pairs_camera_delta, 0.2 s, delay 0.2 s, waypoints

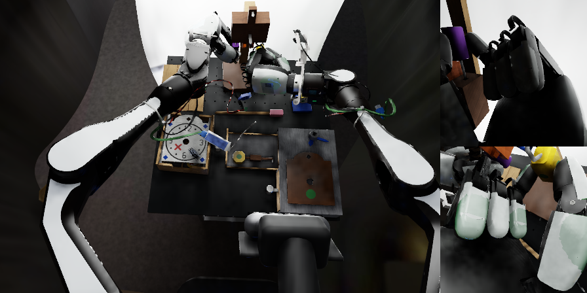R 109 -253 814, -18 -51 84, 98 -19 9, 21, tips 40 94 67, 43 51 75, 23 76 1, 39 72 -12, 53 71 -25. L 39 -262 798, 90 -12 41, -28 -90 34, 18, tips 34 -94 74, 36 -54 81, 15 -76 10, 30 -76 -4, 44 -76 -15. Camera 784, 0 -36 -93

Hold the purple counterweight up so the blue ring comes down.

R: position x=-4 y=+4 z=-12 rotation rx=-1.2 ry=+0.0 rz=-0.9 grip=-21 thumb thumb_x=+0 thumb_y=+1 thumb_z=+0 index index_x=+0 index_y=+0 index_z=+0 little little_x=+0 little_y=+0 little_z=+1 | L: position x=+0 y=+0 z=+0 rotation rx=+0.3 ry=+0.2 rz=-0.3 grip=-18 index index_x=+0 index_y=+0 index_z=+0
